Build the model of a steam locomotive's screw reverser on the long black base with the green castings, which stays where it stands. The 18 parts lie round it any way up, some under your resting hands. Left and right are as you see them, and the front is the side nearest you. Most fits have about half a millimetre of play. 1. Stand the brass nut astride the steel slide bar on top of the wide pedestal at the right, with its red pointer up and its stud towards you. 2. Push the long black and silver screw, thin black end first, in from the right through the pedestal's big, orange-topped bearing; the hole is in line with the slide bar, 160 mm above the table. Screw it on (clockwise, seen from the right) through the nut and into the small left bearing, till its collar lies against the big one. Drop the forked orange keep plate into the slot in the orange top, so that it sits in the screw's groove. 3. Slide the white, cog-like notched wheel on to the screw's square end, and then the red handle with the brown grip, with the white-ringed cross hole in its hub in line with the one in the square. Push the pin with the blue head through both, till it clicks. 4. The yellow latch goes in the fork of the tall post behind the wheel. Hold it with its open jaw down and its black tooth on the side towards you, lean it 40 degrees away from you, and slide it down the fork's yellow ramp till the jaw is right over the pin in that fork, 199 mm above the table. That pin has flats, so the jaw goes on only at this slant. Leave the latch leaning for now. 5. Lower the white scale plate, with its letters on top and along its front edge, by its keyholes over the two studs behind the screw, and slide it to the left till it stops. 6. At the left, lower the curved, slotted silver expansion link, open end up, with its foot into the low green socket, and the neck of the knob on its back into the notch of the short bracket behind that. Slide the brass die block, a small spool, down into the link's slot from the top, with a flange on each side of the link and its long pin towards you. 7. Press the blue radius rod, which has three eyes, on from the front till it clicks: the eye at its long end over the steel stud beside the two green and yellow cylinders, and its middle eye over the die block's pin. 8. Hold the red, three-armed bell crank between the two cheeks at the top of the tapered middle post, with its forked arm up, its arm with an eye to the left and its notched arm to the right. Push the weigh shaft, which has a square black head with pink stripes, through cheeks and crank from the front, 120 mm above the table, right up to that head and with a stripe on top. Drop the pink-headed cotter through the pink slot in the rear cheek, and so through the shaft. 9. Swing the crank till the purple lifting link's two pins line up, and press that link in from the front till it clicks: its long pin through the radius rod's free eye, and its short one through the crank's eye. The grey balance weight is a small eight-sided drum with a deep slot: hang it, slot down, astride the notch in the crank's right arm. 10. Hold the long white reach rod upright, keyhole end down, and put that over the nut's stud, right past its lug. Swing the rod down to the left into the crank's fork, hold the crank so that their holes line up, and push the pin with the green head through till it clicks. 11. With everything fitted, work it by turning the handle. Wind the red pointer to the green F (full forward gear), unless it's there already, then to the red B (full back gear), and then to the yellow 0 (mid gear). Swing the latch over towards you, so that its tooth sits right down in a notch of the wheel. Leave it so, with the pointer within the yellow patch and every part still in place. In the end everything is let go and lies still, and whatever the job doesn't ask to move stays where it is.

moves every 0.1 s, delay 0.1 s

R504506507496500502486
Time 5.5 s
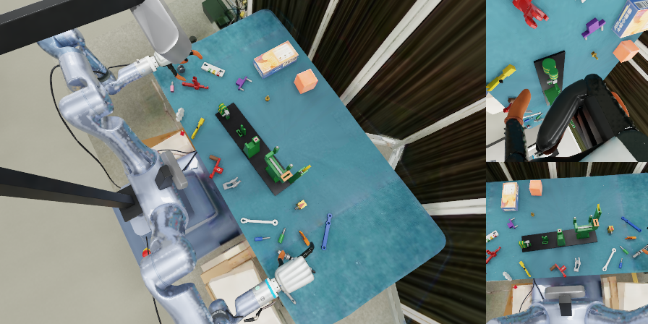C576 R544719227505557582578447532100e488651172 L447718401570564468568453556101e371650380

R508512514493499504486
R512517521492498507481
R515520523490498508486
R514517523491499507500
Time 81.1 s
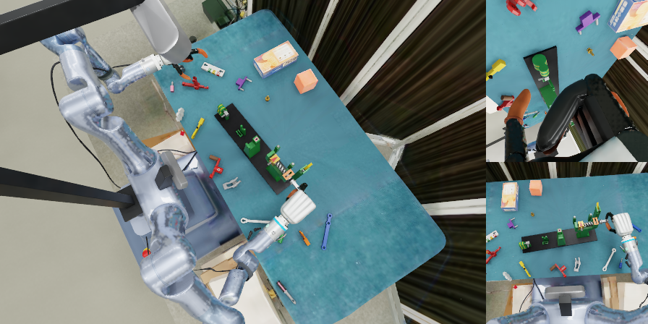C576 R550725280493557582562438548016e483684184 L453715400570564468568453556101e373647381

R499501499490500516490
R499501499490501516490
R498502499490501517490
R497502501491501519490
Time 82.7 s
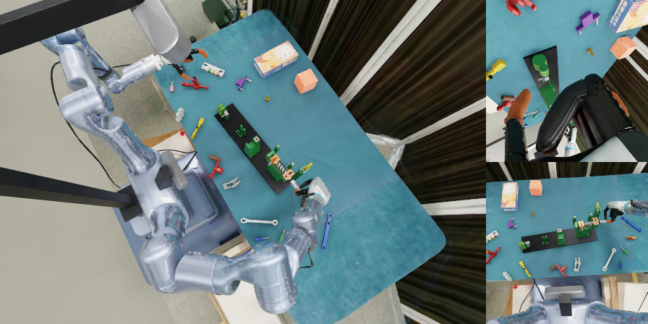C576 R550724279435565540573541554014e512615227 L453715400570564468568453556101e373647381

R494502500488498515490
R495502500488499515490
R495503499488499516491e512541520
R495503499492498510491e509529508
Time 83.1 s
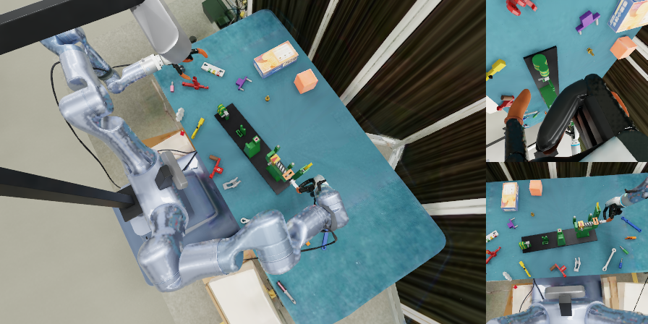C576 R550724280422555530562564546014e513621239 L453715400570564468568453556101e373647381

R495503497497499503491
R496502498
R496502498
R496503498
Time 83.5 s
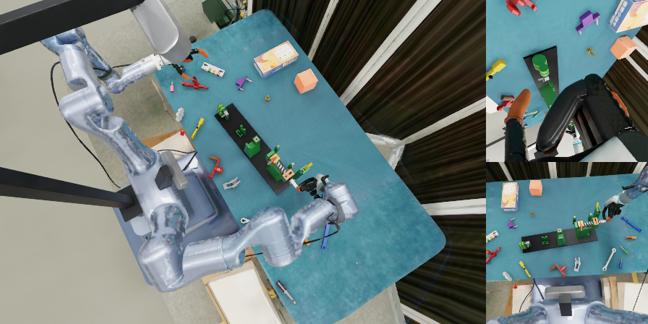C576 R550724280419552528559568544013e515627241 L453715400570564468568453556101e373647381

R496503498
R496502498
R496502498
R496502498499499501516
R496502498499499501516
R496502498499499501512
R497502499499500501505
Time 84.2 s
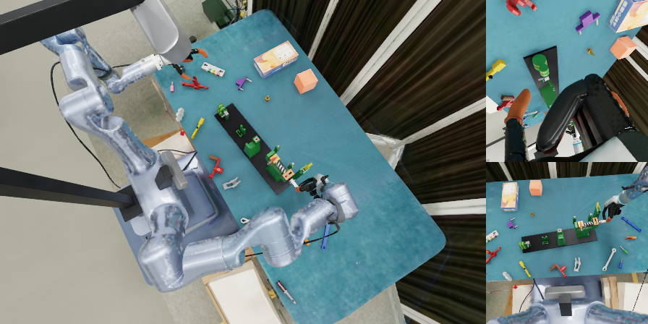C576 R549724280419552527559568544018e515627241 L453715400570564468568453556101e373647381

R498502499
hold
R502500501
R502500501
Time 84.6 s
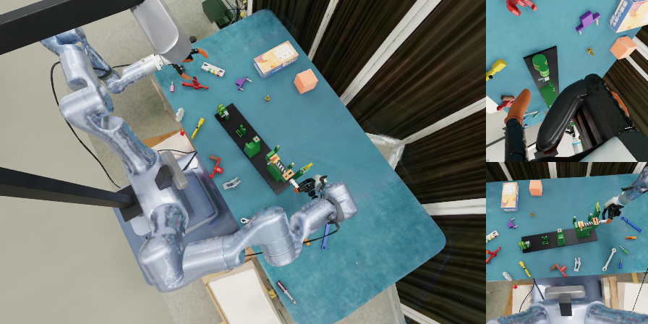C576 R548725280418551526557570543019e515627241 L453715400570564468568453556101e373647381

R502500501
R502499500
R502499500
R502499501
R502499501
R502499501
R502499501
R502500501
R502500501
hold
R502499500
R502499500
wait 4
R503499501505500494500
R505498501510499488500
R505497499512500485500
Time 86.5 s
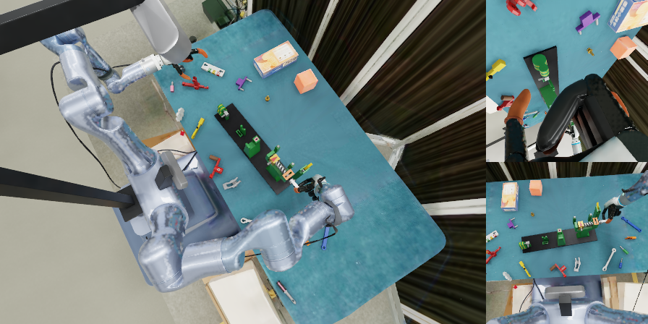C576 R549725280421555528561564547019e515623238 L453715400570564468568453556101e373647381

R503497500512501485500e494480465
R501498500511501485500e495487469
R502499501511499484500
R501499501511498484500
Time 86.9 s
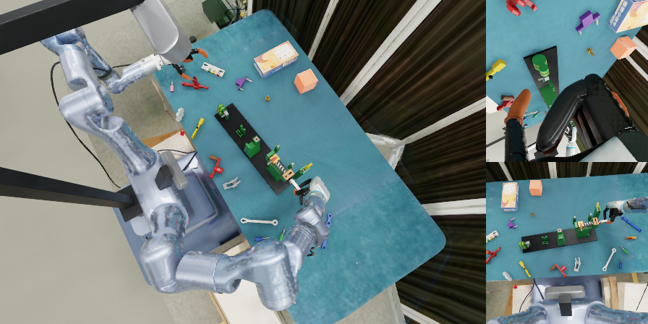C576 R549725280435565539573541555019e512615225 L453715400570564468568453556101e373647381

R501499499512500485500
R501499499512501485500
R500500499511501486500
R499501500511500486500
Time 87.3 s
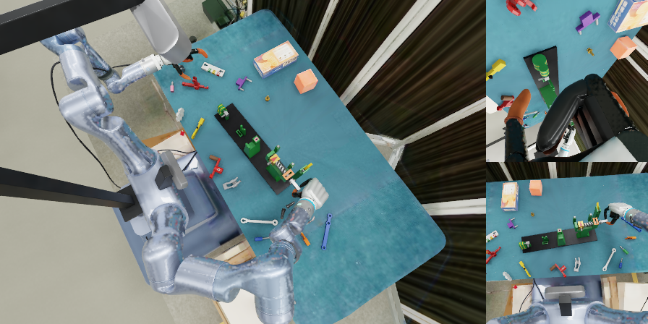C576 R550724280450571550579514560019e512617220 L453715400570564468568453556101e373647381

R498501499512500486500
R498501499512501486500
R498501500512501487500
R497501501512500487500
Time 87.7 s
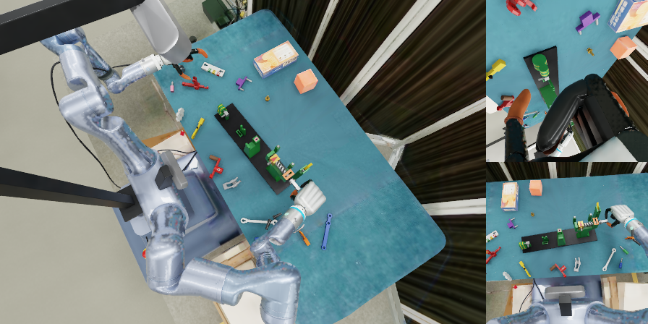C576 R550724279466571561579487560019e516629214 L453715400570564468568453556101e373647381

R497501501512500486500
R498501501512500486500
R498501501512500486500
R498501500512500486500
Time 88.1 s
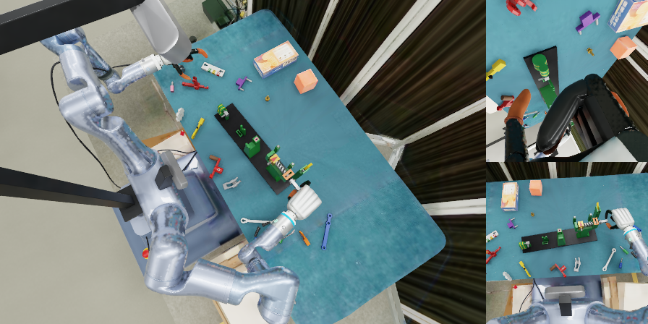C576 R550724280480566573573460556019e517648209 L453715400570564468568453556101e373647381

R497501500511500487500
R497502500511500486500
R498501500512500486500
R497501500512500486500
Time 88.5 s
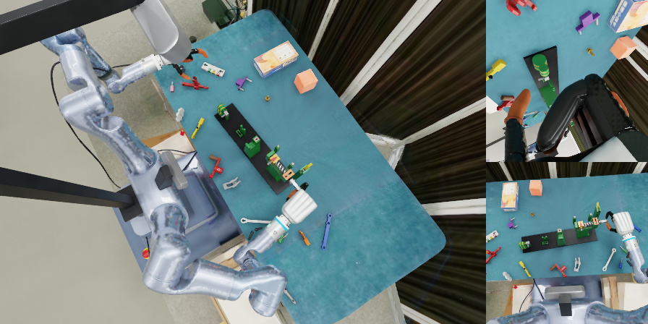C576 R550725279493556582562437548019e512667207 L453715400570564468568453556101e373647381

R498500501512500486500
R497501501507500492500
R498501501e493509497
Re497501495
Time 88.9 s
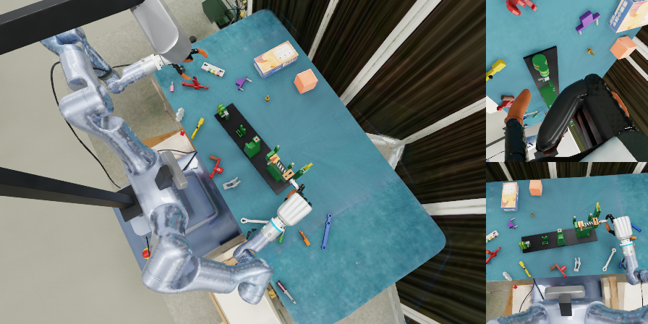C576 R549725280501546589551424539019e506681208 L453715400570564468568453556101e373647381

hold
hold
hold
R501501501500500501493
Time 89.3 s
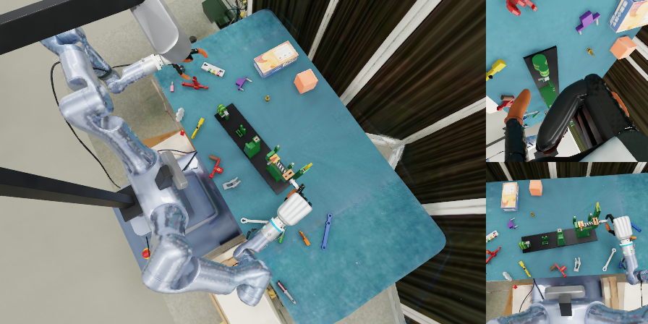C576 R549725280501546589551423539019e505681207 L453715400570564468568453556101e373647381

R501502502500500500493
R501501501500500500482
R500500501500500501485
R500500501500500501489
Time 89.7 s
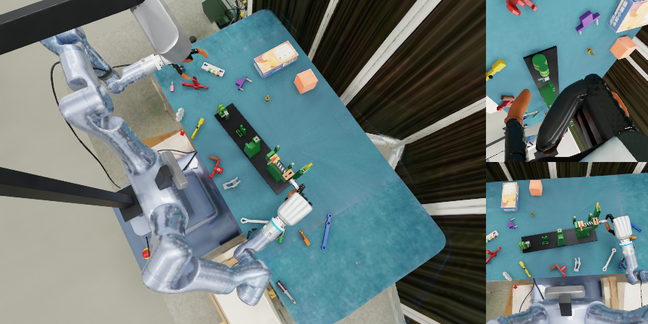C576 R550725280501546589551423539016e505681208 L453715400570564468568453556101e373647381

R500500501501500500489
R499500501501500500489
hold
hold
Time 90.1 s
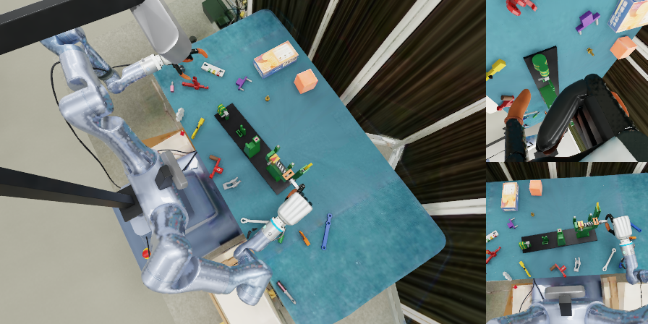C576 R550725280501546589551423539016e506681207 L453715400570564468568453556101e373647381

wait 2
R499500500495500507490
R499500500490500513490
R499500500489499515490
R499500500489500514490
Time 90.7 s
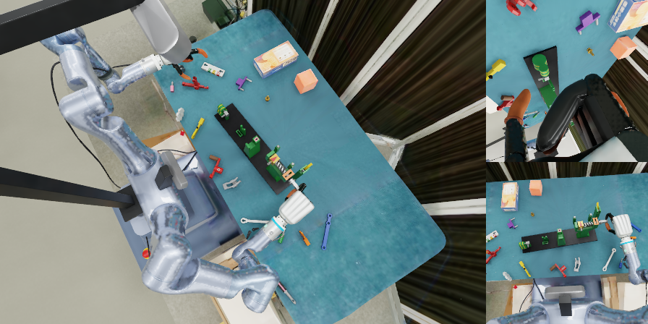C576 R550725280496553585560434545016e510672206 L453715400570564468568453556101e373647381

R499500500489500514490
R498500501489499515490
R498500501488499515490e507454499
R498500501488499515490e504454502
